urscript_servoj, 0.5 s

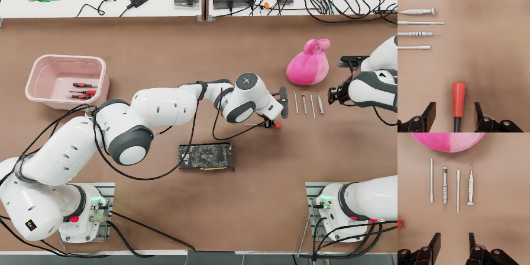R joints 9 -21 -8 -158 -4 139 5, 378 -514 183, 1 0 -100, 1 -100 0, 39. L joints -51 66 -22 -61 4 149 33, 343 -282 74, -4 -49 -87, -100 6 1, 52. Camera -44 38 1051, 32 1 -95, 0 -100 -1
servoj([0.1553, -0.3588, -0.1315, -2.7614, -0.0755, 2.4260, 0.0807]) # right
rq_move(138) # right
servoj([-0.8937, 1.1435, -0.3900, -1.0583, 0.0716, 2.5954, 0.5771]) # left
rq_move(98) # left

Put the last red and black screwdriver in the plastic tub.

servoj([0.1553, -0.3657, -0.1316, -2.7665, -0.0768, 2.4250, 0.0807]) # right
servoj([-0.9124, 1.1661, -0.3764, -1.0260, 0.0692, 2.5956, 0.5766]) # left
